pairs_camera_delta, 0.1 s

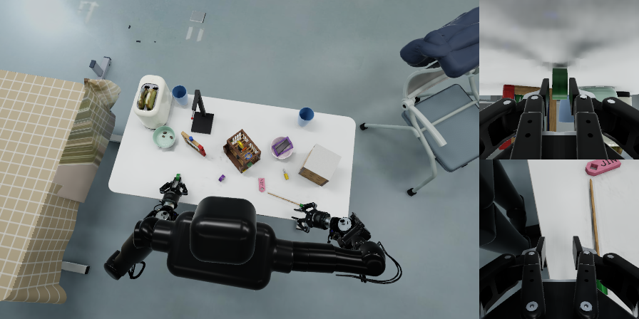R 259 253 1359, -65 -4 75, 36 -89 26, 34. L -305 102 1447, 7 -62 78, -100 -7 3, 24. Camera 1444, -1 -28 -96

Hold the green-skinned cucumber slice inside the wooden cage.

R: position x=+0 y=+0 z=+0 rotation rx=+0.0 ry=+0.1 rz=+0.0 grip=-1 | L: position x=+0 y=+0 z=+0 rotation rx=+0.0 ry=+0.0 rz=+0.0 grip=-7
